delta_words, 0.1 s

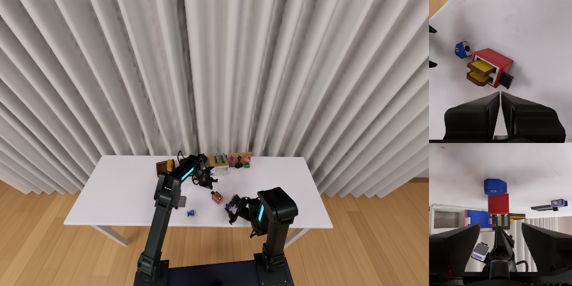R 82 948 401, -65 51 57, -67 -2 -74, 56. L -23 940 504, 46 88 -16, -79 48 37, 0. Camera 1016, 0 73 68, 100 0 0

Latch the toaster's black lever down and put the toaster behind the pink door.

R right 2 down 2 away 1 tipaway 1 cw 2 open 1 L right 3 down 6 near 4 tipnear 2 cw 1
